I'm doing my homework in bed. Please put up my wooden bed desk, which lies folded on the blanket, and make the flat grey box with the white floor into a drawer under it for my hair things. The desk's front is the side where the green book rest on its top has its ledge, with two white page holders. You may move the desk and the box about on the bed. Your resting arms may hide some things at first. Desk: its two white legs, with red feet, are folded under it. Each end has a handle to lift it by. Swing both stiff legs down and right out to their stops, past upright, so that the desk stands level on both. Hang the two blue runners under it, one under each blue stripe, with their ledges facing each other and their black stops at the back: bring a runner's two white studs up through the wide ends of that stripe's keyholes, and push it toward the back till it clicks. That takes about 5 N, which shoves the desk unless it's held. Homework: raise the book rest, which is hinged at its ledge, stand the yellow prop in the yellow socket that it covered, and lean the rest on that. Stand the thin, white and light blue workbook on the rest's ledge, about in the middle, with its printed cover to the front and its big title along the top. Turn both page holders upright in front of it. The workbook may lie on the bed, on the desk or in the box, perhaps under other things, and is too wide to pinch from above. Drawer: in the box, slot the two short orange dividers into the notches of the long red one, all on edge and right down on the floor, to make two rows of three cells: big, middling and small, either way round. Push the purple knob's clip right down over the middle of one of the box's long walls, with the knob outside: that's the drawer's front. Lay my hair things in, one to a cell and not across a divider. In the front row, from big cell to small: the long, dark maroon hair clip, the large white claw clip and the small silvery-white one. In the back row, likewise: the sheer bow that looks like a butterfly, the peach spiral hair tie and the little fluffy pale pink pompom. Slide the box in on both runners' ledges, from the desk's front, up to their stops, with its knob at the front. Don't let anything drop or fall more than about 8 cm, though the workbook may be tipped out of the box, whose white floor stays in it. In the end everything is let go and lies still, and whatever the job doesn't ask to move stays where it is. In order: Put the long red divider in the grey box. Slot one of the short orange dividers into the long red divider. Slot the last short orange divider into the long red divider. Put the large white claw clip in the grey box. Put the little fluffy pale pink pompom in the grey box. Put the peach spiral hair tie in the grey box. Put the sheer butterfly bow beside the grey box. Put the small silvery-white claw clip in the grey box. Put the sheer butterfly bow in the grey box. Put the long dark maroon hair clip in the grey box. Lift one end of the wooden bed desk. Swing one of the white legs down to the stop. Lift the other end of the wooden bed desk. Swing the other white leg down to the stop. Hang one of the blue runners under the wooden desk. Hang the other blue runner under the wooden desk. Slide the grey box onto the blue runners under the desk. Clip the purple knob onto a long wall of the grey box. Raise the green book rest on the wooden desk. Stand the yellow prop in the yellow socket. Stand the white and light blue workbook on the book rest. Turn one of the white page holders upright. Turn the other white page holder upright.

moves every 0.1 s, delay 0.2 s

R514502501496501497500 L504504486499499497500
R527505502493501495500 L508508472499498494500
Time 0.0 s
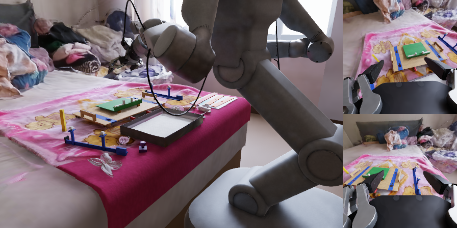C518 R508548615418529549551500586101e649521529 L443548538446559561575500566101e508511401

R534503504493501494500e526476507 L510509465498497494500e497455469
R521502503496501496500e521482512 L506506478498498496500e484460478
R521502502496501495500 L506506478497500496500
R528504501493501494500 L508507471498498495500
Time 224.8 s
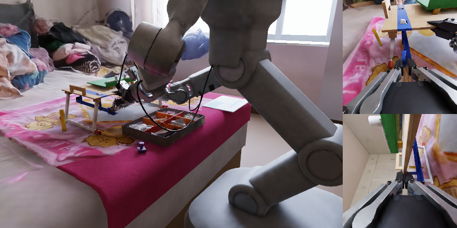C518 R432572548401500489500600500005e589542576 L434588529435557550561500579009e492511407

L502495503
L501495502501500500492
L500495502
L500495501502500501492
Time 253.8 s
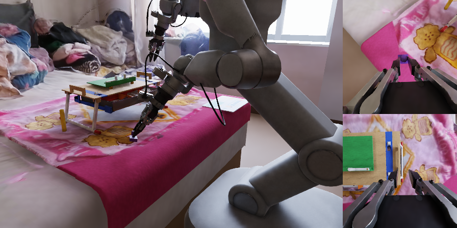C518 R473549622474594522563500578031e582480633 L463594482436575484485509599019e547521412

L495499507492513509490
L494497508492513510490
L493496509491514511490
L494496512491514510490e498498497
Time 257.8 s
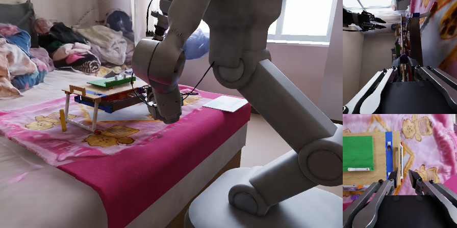C518 R473549622474594522563500578031e582480633 L466571557459499591501600501019e493518414

L500499502
hold
hold
hold
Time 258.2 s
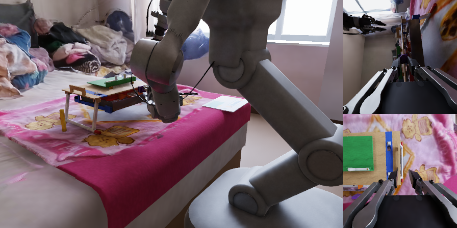C518 R473549622474594522563500578031e582480633 L467571559460499592500600501020e492518415

L495506502
L490512504499500500490
L490512504
L493509504
L496509503
L498509502
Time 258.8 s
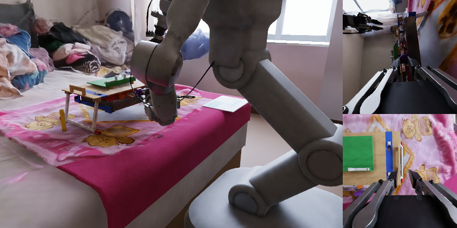C518 R473549622474594522563500578031e582480633 L464576560461501592500600499020e492520417

L499509501
L500508500
L500506500
L501507501
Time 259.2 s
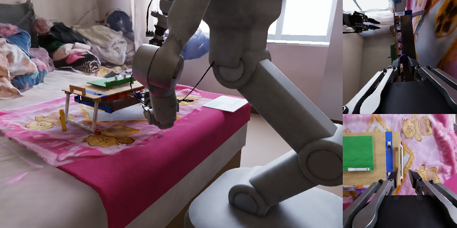C518 R473549622474594522563500578031e582480633 L463579560460500592500600500020e492522419

L501508501
L501507500
L500504500
L500502500
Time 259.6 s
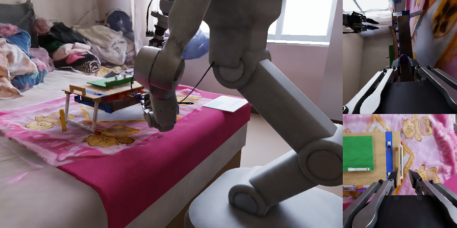C518 R473549622474594522563500578031e582480633 L463581560460500592500600500020e493523420

hold
hold
L494501506
L488500511
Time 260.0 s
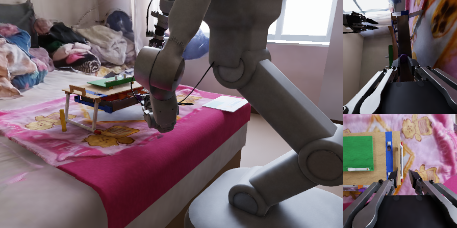C518 R473549622474594522563500578031e582480633 L463582560460500592500600500020e493523420

L487500509
L488500507
L490500507
L489500507
